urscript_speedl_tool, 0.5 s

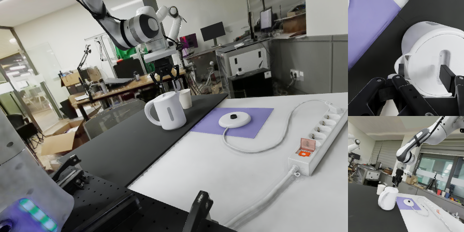R -73 180 859, 2 100 -1, -100 2 -4, 54. Camera 382, -10 35 93, 96 28 0

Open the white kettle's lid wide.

speedl(in_tool([0.000, 0.000, -0.001, 0.00, 0.00, -0.01]), a=5)
rq_move(96)
